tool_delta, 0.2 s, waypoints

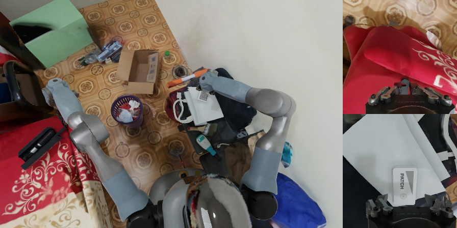R 226 1081 556, 11 95 29, -94 0 34, 77. L -612 998 289, -31 89 -35, 75 1 -66, 17. Camera 1230, 0 94 34, 100 0 0

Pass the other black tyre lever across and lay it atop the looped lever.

R500500500500500500501 L498500503500500500494
